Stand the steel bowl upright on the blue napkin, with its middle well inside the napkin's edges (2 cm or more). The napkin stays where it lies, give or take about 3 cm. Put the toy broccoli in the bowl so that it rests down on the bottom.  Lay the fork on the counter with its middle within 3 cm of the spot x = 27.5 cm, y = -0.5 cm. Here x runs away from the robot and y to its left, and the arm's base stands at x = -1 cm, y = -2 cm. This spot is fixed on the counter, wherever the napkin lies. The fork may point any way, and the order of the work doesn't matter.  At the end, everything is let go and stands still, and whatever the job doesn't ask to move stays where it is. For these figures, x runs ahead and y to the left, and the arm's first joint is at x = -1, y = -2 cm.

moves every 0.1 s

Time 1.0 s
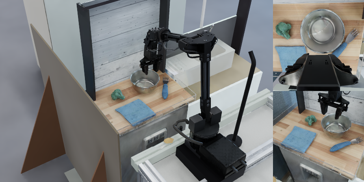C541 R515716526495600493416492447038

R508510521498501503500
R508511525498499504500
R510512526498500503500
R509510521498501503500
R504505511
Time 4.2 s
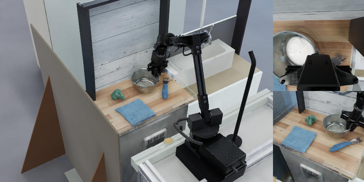C541 R521735543486599491417484447006

R499502496499500499495
R500502496498500499495
R500495496
R499486497
R499478498
R499470501
R500476503
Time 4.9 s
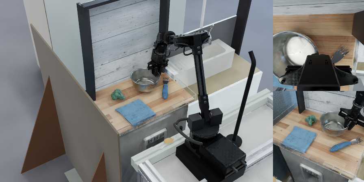C541 R520731540486598486417481448006

R500487504504499500495
R500493504
R500494503
R500493503
R500494503
R500495502
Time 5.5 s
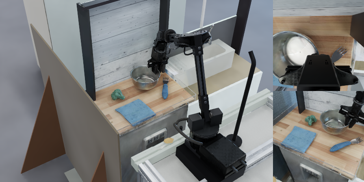C541 R521729540487598487417482447006

R500496502
R500498502
hold
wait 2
R497500490
R494501480
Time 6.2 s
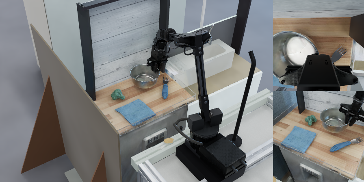C541 R520728540487599489417483447006

R492500469
R490502463
R489501462
R493500476
R494501476
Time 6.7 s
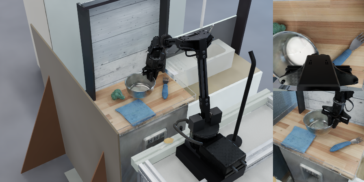C541 R515727526488599489418484445006

R492503469
R490503463
R491503473
R494505478
R494508478
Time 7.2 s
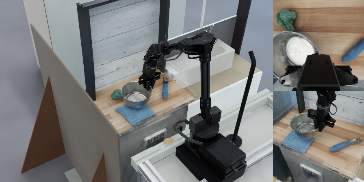C541 R511729513488599490418485445006

R494508478
R495507481
R497506485
R498505488
R498506490
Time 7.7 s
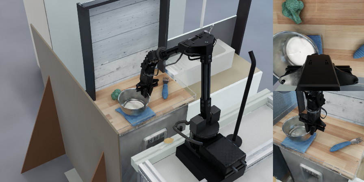C541 R509731507488599490418485445006

R499507492
R499508492
R500509492
R500509492
R500507494498501500526
